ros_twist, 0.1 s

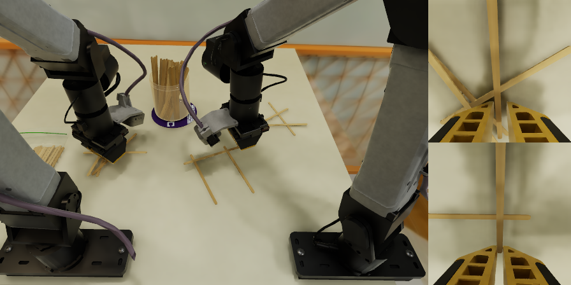R 239 -64 30, 1 -5 -100, 92 40 -1, 4. L 210 222 12, -1 0 -100, -50 -86 0, 11. Camera -165 7 454, 69 -2 -72, 0 -100 3

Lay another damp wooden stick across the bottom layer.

right_twist: {linear: {x: 0.001, y: 0.003, z: 0.008}, angular: {x: 0.02, y: -0.02, z: 0.00}}
right_gripper: {position: 0.002}
left_twist: {linear: {x: -0.001, y: 0.000, z: 0.003}, angular: {x: 0.00, y: 0.00, z: 0.00}}
left_gripper: {position: 0.011}
